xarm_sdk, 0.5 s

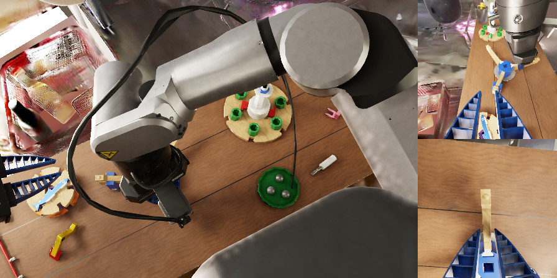R 304 25 179, -23 -3 -97, -12 99 0, 22. L 403 182 296, 2 -86 -51, -100 -3 0, 22. Camera 131 19 878, 32 -16 -93, -45 -89 0
right.set_servo_cartesian([304.1, 25.2, 179.4, -179.8, -13.6, -173.4])
right.set_gripper_position(179)
left.set_servo_cartesian([402.9, 182.3, 295.8, 179.7, -59.2, -88.1])
left.set_gripper_position(180)

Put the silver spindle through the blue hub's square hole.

right.set_servo_cartesian([336.6, 9.1, 231.8, -180.2, -12.2, -176.8])
right.set_gripper_position(251)
left.set_servo_cartesian([402.8, 182.1, 295.7, 179.7, -59.2, -88.1])
left.set_gripper_position(185)
